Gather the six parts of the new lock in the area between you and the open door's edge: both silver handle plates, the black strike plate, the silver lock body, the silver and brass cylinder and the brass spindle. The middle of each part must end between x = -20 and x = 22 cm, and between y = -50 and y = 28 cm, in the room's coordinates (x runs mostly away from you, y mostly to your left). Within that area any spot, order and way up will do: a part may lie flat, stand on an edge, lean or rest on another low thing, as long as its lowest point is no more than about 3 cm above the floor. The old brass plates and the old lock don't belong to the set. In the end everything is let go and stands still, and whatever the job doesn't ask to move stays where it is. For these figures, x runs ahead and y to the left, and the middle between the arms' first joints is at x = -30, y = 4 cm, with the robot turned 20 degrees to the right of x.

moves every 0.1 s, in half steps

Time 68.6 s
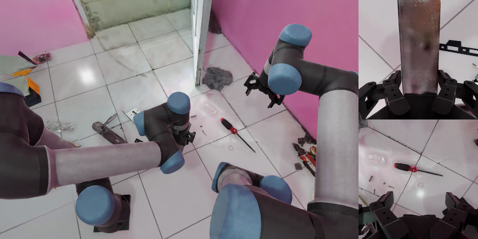C559 R576664366498600499578501437085 L498710344500600500404500528060

L504498498
L504498498
hold
hold
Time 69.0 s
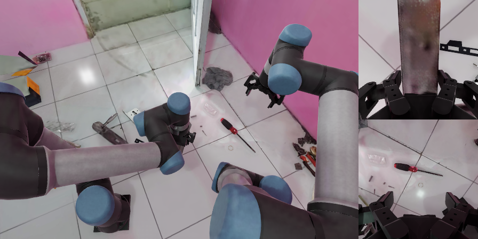C559 R576664366498600499578501437085 L499710344500600500404500529060

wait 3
L500514502
L506546504
L508590505
L506632505
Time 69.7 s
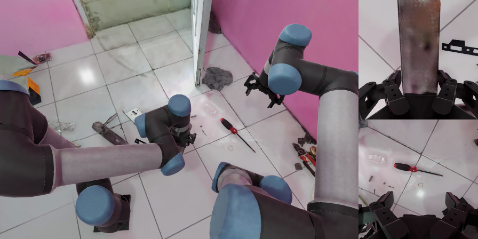C559 R576664366498600499578501437085 L500714344501600501404500529060

L500658502
L494658498
L488632497
L488592497
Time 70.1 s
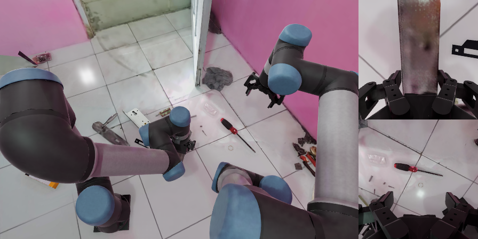C559 R576664366498600499578501437085 L500730345501600501404500529060

L490556497
L492532499
L494518498
L496510500
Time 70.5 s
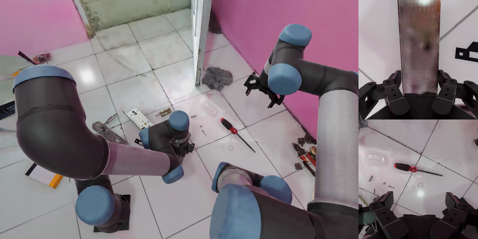C559 R576664366498600499578501437085 L499736344501600501404500529060

L496506500
L498504500
hold
hold
